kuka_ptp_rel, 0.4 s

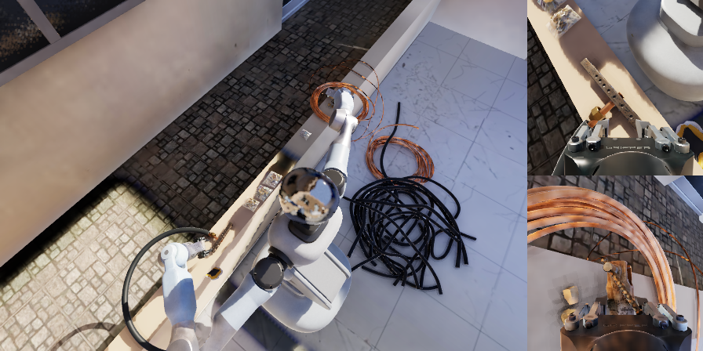R joints -162 -20 54 22 92 -3 -19, 346 -1014 28, 32 -62 -72, 6 -74 67, 37. L joints 147 6 -105 -117 -13 -9 64, 329 234 75, 0 -43 -90, -80 54 -25, 39. Camera -61 317 1385, 28 -37 -89, -80 -61 0

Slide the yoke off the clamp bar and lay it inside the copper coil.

R: PTP_REL {A1 0.86, A2 -0.76, A3 -4.97, A4 -0.04, A5 4.10, A6 0.82, A7 -0.07}
R: GRIP(0.0)
L: PTP_REL {A1 -0.83, A2 1.90, A3 -0.61, A4 -0.86, A5 5.04, A6 -5.47, A7 0.59}
L: GRIP(38.8)
